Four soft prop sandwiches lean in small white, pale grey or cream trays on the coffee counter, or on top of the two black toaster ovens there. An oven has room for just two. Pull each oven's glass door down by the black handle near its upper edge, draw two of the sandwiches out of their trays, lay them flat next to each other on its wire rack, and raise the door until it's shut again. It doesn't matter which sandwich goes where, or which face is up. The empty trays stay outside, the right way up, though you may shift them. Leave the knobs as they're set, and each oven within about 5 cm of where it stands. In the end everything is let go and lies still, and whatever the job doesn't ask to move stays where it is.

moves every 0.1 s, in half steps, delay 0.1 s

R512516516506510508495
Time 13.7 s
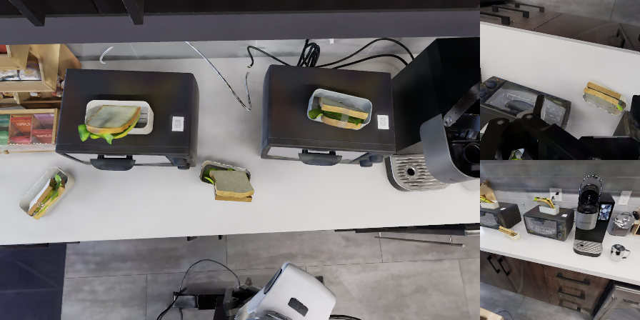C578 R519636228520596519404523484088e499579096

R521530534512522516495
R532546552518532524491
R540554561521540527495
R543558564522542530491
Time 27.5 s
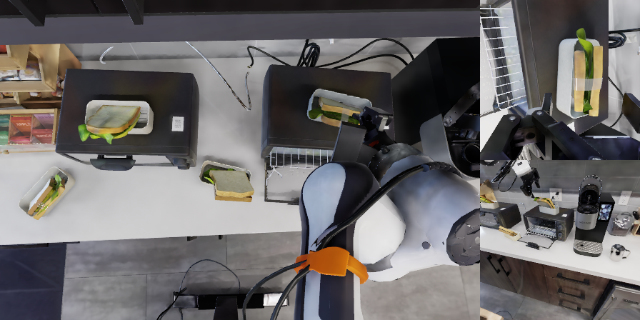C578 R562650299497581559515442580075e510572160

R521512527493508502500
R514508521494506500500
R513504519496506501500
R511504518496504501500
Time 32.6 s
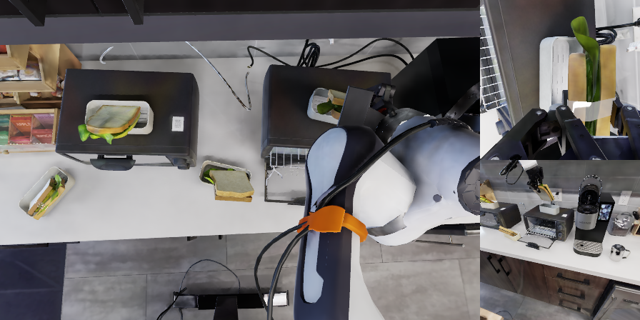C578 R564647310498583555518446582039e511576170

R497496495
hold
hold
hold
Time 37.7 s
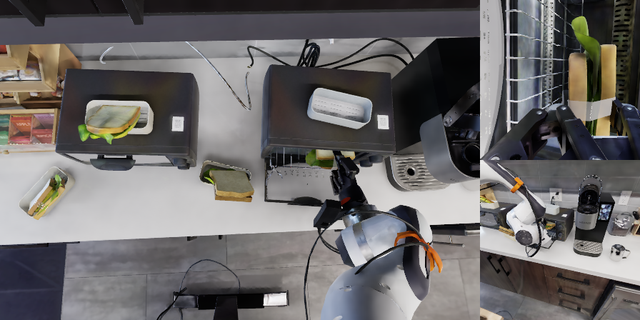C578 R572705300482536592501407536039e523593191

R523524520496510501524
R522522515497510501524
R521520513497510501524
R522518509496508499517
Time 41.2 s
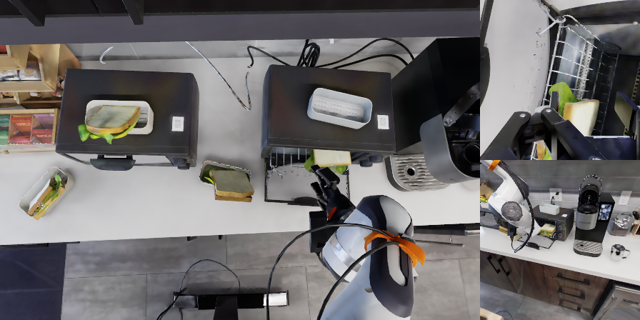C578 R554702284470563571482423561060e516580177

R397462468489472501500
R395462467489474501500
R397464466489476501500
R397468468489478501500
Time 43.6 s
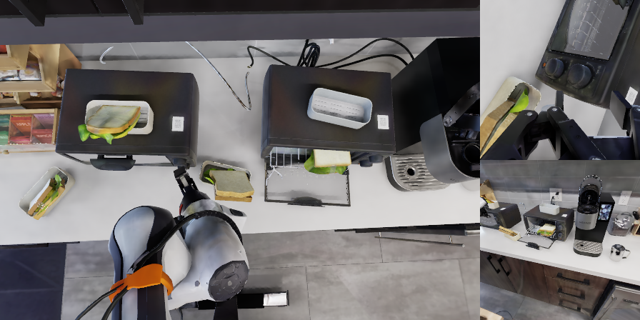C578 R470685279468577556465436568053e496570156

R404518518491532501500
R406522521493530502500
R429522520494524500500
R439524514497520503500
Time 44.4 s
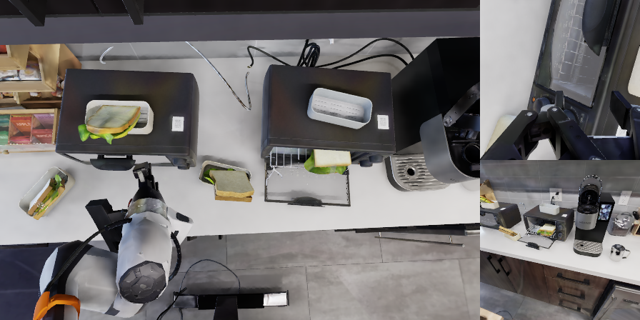C578 R448686282479578559479437575053e486573162

R466514500492514498500e425512472
R439512502490520497500e385524458
R423510505490524497500e354540444
R409508509493530496500e330558433
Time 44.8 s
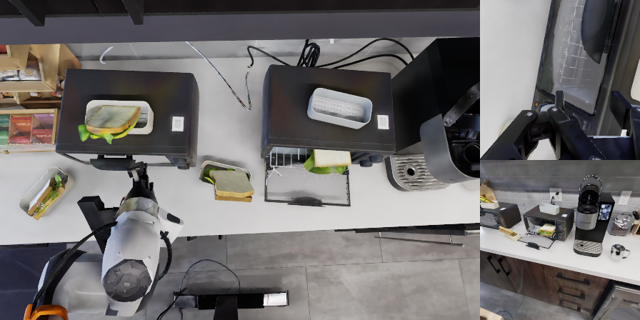C578 R443688281483579558484439578053e477575159

R409500522499530491500
R422498528499528489500
R443500528500526487500
R466498527499522489500
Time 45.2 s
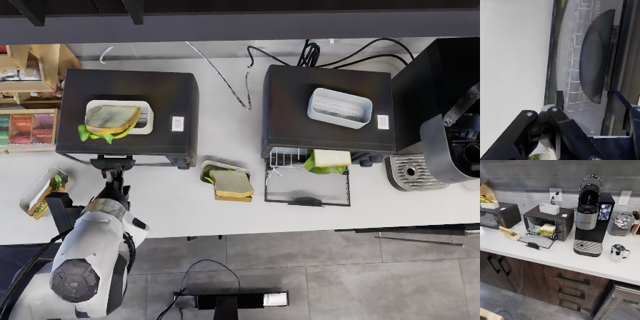C578 R430689280488581557492442581053e460580152

R476496524500518492500
R479494519500516494500
R481492513497514495500
R481492509497514497500
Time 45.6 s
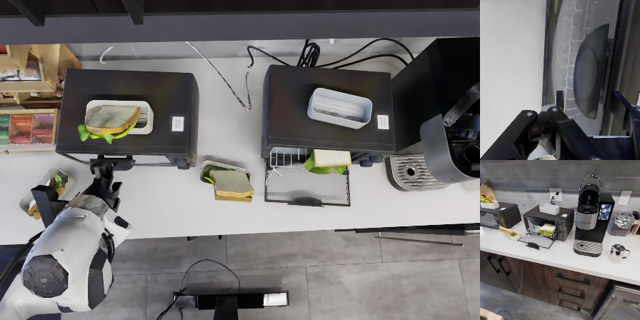C578 R425690283496581559496441581053e448588147

R481490507497512497500
R479492506497512497500
R480492504497512497500
R484492503497510497500
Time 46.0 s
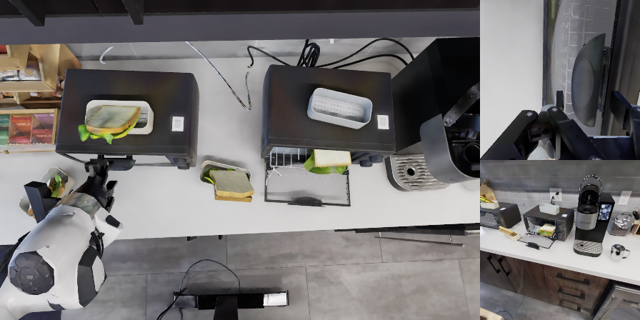C578 R421690284498581558499442581053e444592146

R491490503497508497500
R497490501497506497500
R500488500497506497500
R501488498496506499500
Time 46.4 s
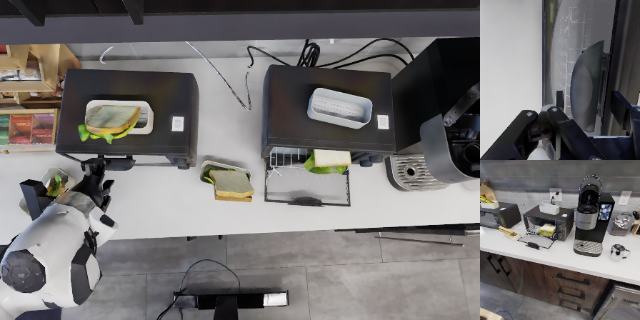C578 R420691285499581558500442581053e441594145

R501490498496506499500
R499492497
R499496497
hold
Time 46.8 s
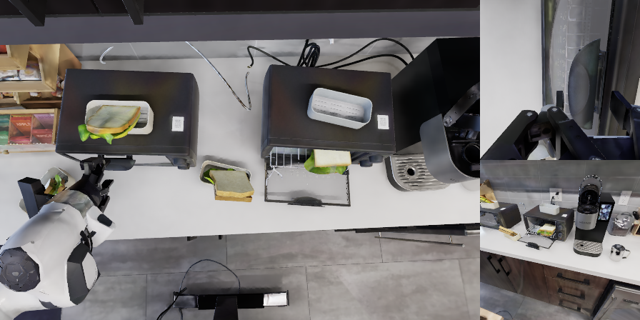C578 R420689284501582557501443582053e441594144

hold
hold
hold
hold
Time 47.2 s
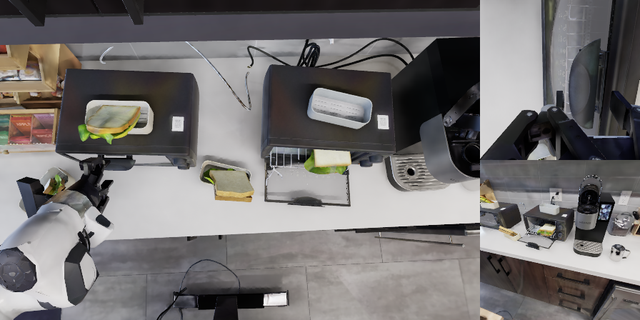C578 R420689284502582557501443582053e440595144

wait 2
R502512513
R502526526
R504540535
R502548540
R499542535
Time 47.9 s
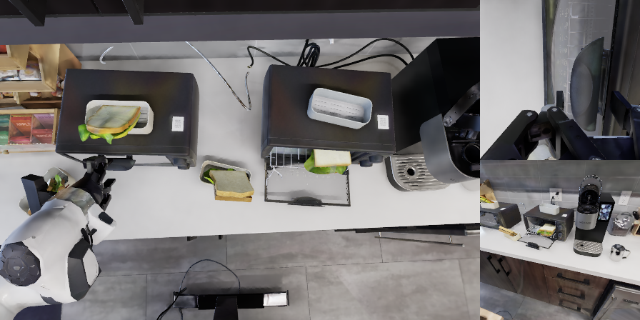C578 R421692286502583556502444583053e440596146

R495534530504496501500
R493526523506496502500
R490522518506494502500
R491520514506494502500
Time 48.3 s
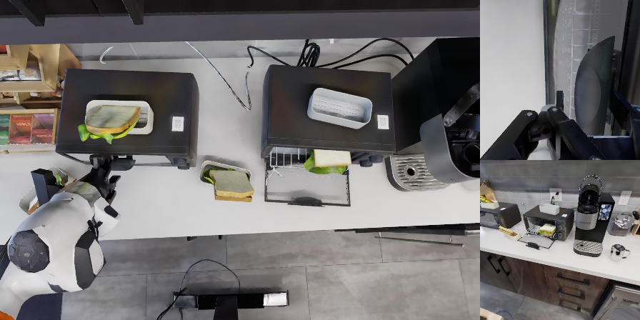C578 R422697289503583555503445583053e439598150

R493522515506494502500
R495518503506496502500
R496514492508496502500
R496516474508496502500
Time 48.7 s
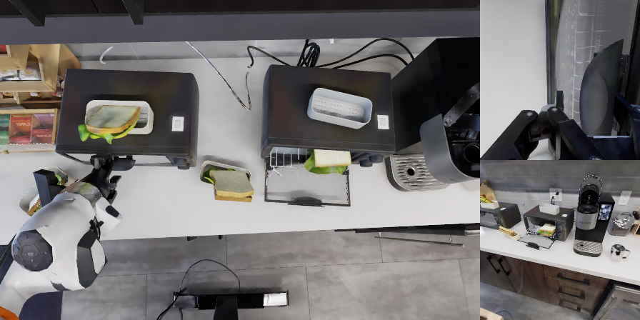C578 R421700289503583555502445583053e438599152

R497518455508494502500
R496526432506494500500
R496532411506494500500
R496542398504494501500
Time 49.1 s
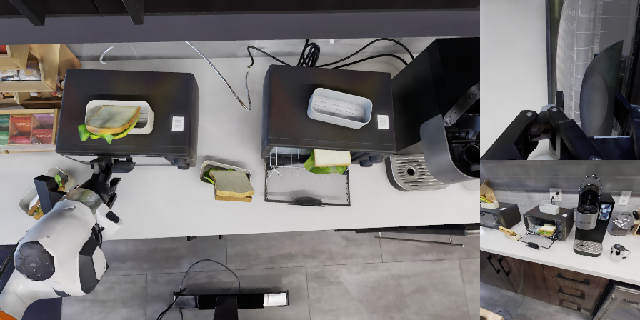C578 R421700287503581559503441580053e437599149

R496550392502496501500
R498552399
R497550409501496503500
R500522427501498504492
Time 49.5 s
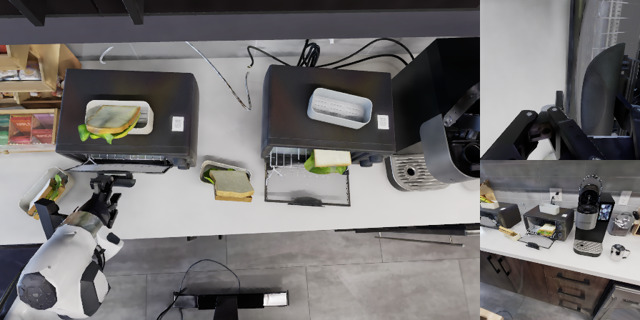C578 R420704277503579561501439579053e437599143

R501494437498498506492
R501466450498500506479
R501446456498500506486
R503440482496500507476
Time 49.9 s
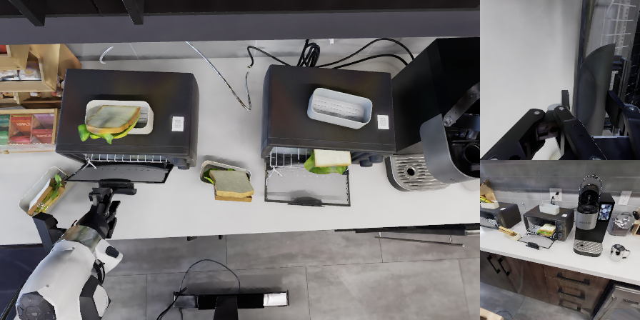C578 R420705271503578563500437578042e437599138

R506442506494500505487e530464491
R512446535494500505479
R511448554494500505489
R504462566494498505482
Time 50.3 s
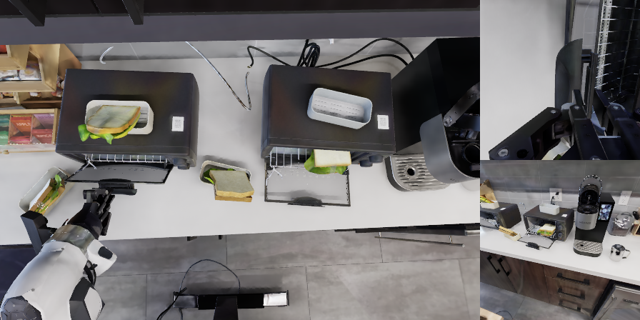C578 R420695272503577563500437578014e439596134

R500476575496498505491
R497514570496498505492
R496548561497496503500
R492572527497494501500
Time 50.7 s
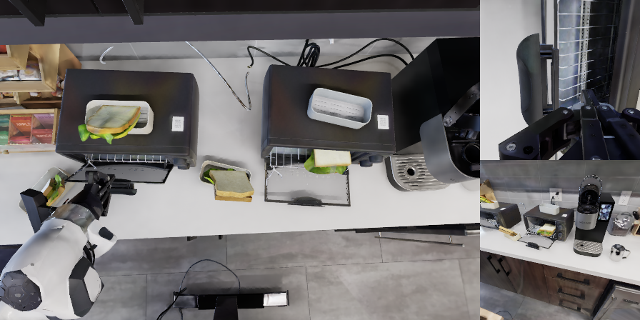C578 R422691282503578562503438578000e439596140

R489578501502492501500
R489568467508494502500
R490560445510494501500
R497566430511494499500
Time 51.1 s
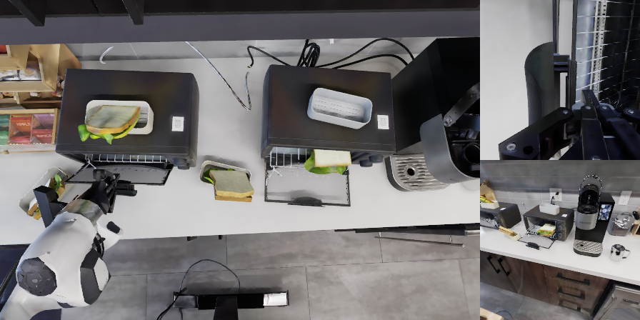C578 R420702283502578562503438578000e438599147

R503574423511496499500
R506576426511496499500
R510560442509496499500
R512552460509498499500
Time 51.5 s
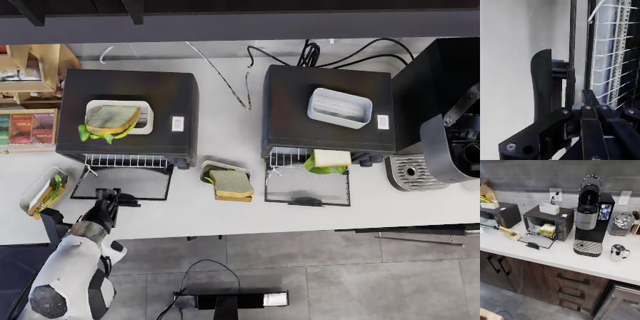C578 R419711273501575566502434575000e436600146

R513542473508500500500
R513538479508500500500
R514536481506502500500
R514532483506502500500
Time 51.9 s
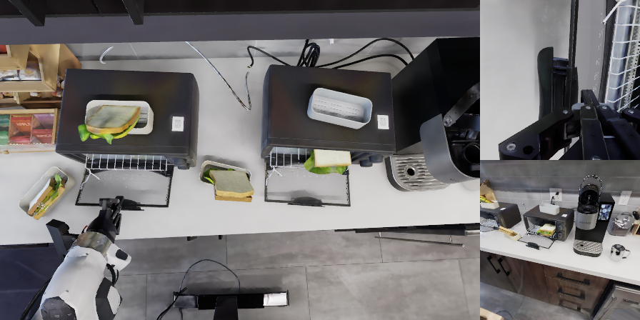C578 R419718269501574568500432574000e435602149

R513528485506502500500
R513526485506502500500
R513524485506502500500
R510524487506502500500
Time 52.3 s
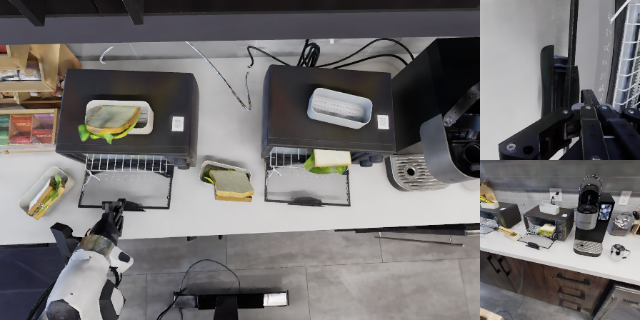C578 R419721268501573569500431573000e434604151

R510520487506502502500
R510516488
R511510491
R511504493
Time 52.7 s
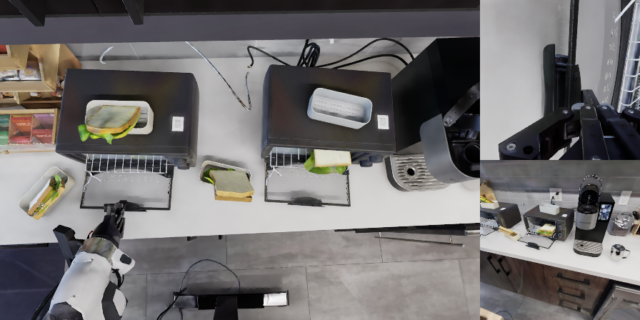C578 R419724267501572569501431572000e434605152

R510502495
R510502495
R510502495
R510502495
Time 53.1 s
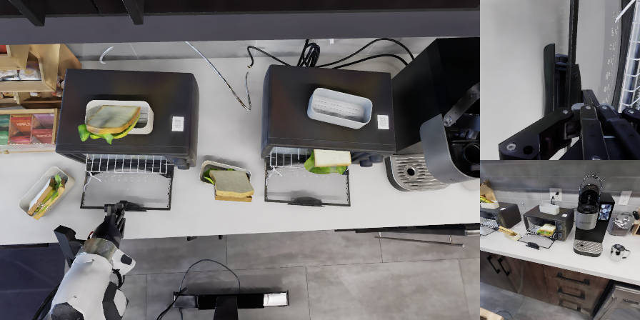C578 R419724267501572570501430572000e433606152

R508500494
R506500495
R501498496
R499498496
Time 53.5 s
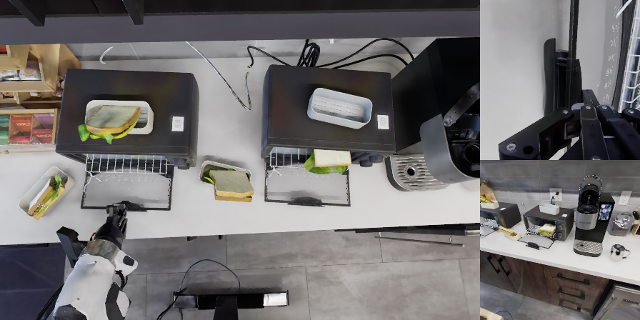C578 R420725267501571571501429571000e434606153

R499496497
R499496497
R499496497
R499496497
R499496497
R499496497
hold
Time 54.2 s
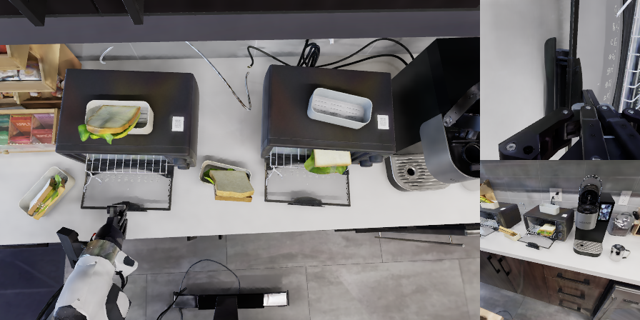C578 R420725266501571571502429571000e434606153

hold
hold
hold
hold
